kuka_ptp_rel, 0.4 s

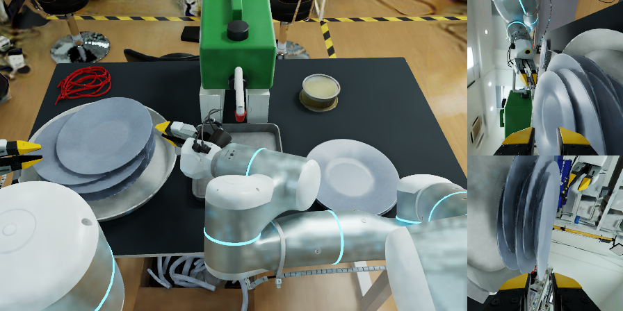R joints -22 51 -77 118 -15 136 -130, 699 185 146, 50 82 -29, -4 36 93, 24. L joints 90 104 43 94 4 17 129, 637 467 146, 39 -90 -22, -14 18 -97, 24. Camera 57 38 845, 63 -2 -78, -2 -100 1

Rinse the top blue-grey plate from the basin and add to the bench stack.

R: PTP_REL {A1 2.87, A2 -0.94, A3 -1.30, A4 -2.99, A5 0.75, A6 -0.67, A7 -0.16}
R: GRIP(23.6)
L: PTP_REL {A1 -0.01, A2 -0.02, A3 0.02, A4 0.03, A5 0.01, A6 -0.06, A7 0.01}
